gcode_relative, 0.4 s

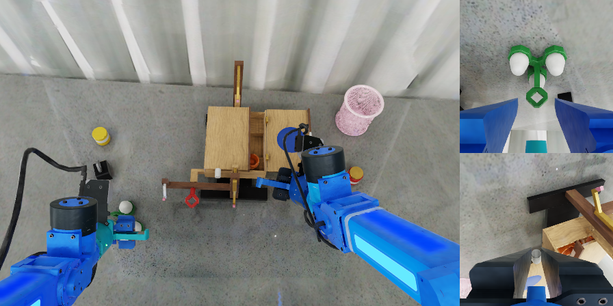R 414 -106 97, 53 30 -79, 4 93 38, 12. L 330 227 88, 55 -2 -83, 2 100 -1, 43. Camera 145 4 802, 42 0 -91, 1 -100 1

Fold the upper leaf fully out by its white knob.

T1 G91 G1 X1.2 Y-0.3 Z-0.1 A-0.2 B-0.5 C0.7 S24.4
T2 G91 G1 X0.0 Y0.0 Z0.0 A0.0 B0.0 C0.0 S43.5
